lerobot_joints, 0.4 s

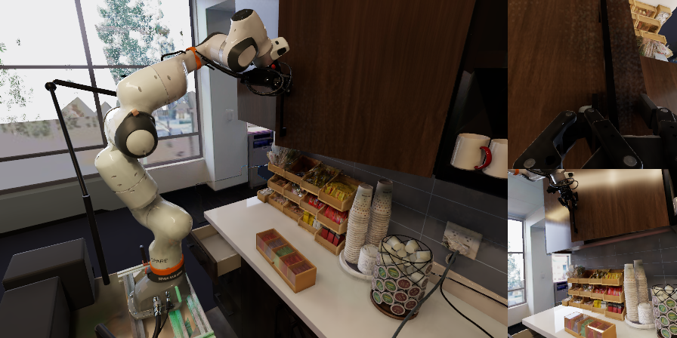R joints 23 -28 -17 -97 6 114 -18, 518 38 829, 65 27 -71, -36 93 2, 49. Camera -129 -869 929, 46 81 -36, 87 -50 0
{"j1.pos": 22.6, "j2.pos": -27.6, "j3.pos": -17.0, "j4.pos": -97.1, "j5.pos": 5.9, "j6.pos": 114.5, "j7.pos": -17.8, "grip.pos": 56}

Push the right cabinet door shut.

{"j1.pos": 20.5, "j2.pos": -15.9, "j3.pos": -14.4, "j4.pos": -87.9, "j5.pos": 2.3, "j6.pos": 118.4, "j7.pos": -8.9, "grip.pos": 55}
